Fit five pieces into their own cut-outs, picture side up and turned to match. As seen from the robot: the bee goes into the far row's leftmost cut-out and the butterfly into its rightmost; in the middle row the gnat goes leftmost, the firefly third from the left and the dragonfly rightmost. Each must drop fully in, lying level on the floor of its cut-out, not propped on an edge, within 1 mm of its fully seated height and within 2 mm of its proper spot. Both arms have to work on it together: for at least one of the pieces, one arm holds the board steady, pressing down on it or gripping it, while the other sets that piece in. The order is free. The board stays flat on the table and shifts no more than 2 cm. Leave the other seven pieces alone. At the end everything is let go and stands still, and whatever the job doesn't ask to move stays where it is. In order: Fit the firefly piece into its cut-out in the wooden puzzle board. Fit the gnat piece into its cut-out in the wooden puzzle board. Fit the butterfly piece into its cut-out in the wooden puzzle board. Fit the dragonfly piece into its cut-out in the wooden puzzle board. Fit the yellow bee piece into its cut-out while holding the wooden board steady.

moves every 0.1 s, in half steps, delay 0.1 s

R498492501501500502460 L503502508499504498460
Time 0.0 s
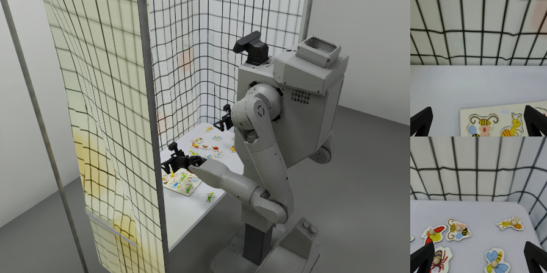C535 R520793709424536554558501582083e646780612 L450791612426536557561499579083e580780521

R496486501501500502460 L504508512498508497460
R491460504505500506460 L513516535494520495461
R487438509507500510460 L516520553491530494481
R482414513509500513461 L523526575487540492500
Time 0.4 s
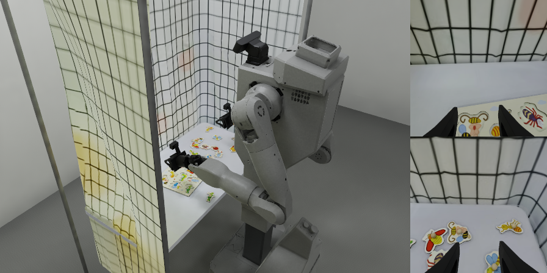C535 R519788709423533554558501582024e645781613 L454793620435540565570498571035e574781519

R479398518511500515476 L523530582483546490500
R476384522512502516500 L526532597481550491500
R476378522512502516500 L523530600481552494500
R474372522511500519500e461520541 L525532606480552497500
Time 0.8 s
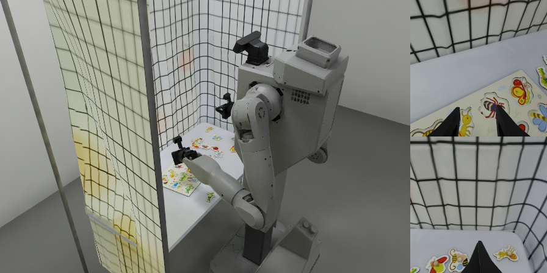C535 R515764713420519557558501581000e640783618 L464800642468553579592497539035e552785518

R474370522511500519500e455522547 L526536610479552498500
R476376522512500516500 L527538619476556500500e328502549
R478380521512502516500 L531540631473562500500e314494571
R480398517509500513500 L536538645471568504500e297484596
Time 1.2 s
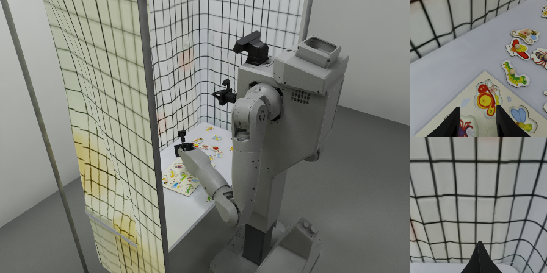C535 R511742717419506558558501581000e632787626 L472805659492560579599497513035e531786524

R482416513507500510500 L539538659466576505500e285470627
R488440511504500505500 L544546669466580508500e287460650
R490456507 L545552677463584510500e291450675
R495472506 L541558668464576511500e315448677
